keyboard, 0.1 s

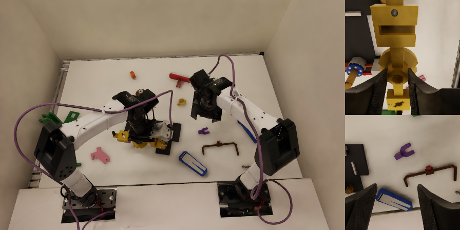R 125 798 455, 5 94 33, 99 1 -17, 63. L -136 826 372, 21 97 -9, -18 -6 -98, 30. Camera 945, -1 86 51, 100 1 0

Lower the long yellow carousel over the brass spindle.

L> a4 r4 w8 x15
